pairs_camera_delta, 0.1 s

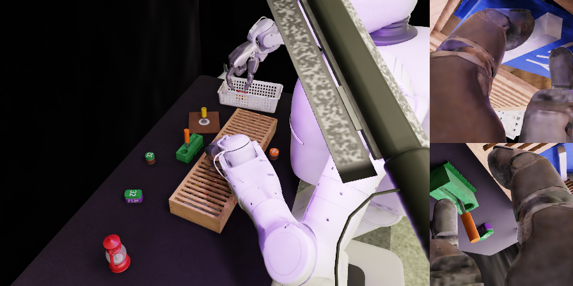R 93 -213 1208, -3 93 36, 100 5 -5, 36, tips -50 -72 200, -47 -116 200, -26 -77 96, -5 -81 91, 14 -87 80. L 51 59 1039, 21 51 84, -80 -40 44, 20, tips -41 81 194, -40 110 194, -22 72 103, -2 75 100, 16 82 88. Camera 804, 1 -75 -66

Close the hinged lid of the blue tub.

R: grip=+3 thumb thumb_x=+0 thumb_y=-1 thumb_z=+0 index index_x=+0 index_y=+1 index_z=+0 | L: position x=+1 y=+3 z=+3 rotation rx=-0.1 ry=+0.1 rz=+0.0 grip=+1 little little_x=+0 little_y=+0 little_z=+0
